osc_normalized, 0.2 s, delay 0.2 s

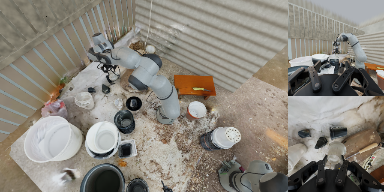R 133 -904 240, 3 21 -98, -99 15 0, 55. L 435 -70 426, -32 -94 10, -95 32 1, 88. Camera 416 -161 1224, -31 -34 -89, -74 67 0

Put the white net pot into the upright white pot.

[-0.349, 0.012, 0.038, 0.010, -0.001, -0.284, 0.66, 0.000, 0.000, 0.000, 0.000, 0.000, 0.000, -1.00]
